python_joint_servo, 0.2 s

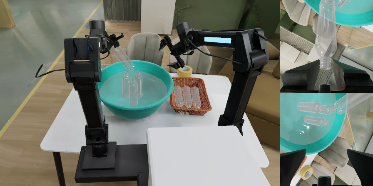R joints 22 95 77 -25 -10 73, 425 -50 374, 60 42 -68, 48 49 73, 85. L joints 1 83 64 -6 16 -23, 452 211 431, 87 -27 -41, 5 88 -47, 25. Camera -466 128 847, 78 -5 -62, -5 -100 1
right.servo_j([0.378, 1.656, 1.337, -0.438, -0.167, 1.268])
right.gripper.move(0.085)
left.servo_j([0.021, 1.442, 1.113, -0.103, 0.283, -0.409])
left.gripper.move(0.025)

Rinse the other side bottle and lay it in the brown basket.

right.servo_j([0.412, 1.606, 1.197, -0.169, -0.155, 1.447])
right.gripper.move(0.086)
left.servo_j([-0.029, 1.336, 0.945, 0.110, 0.224, -0.620])
left.gripper.move(0.000)
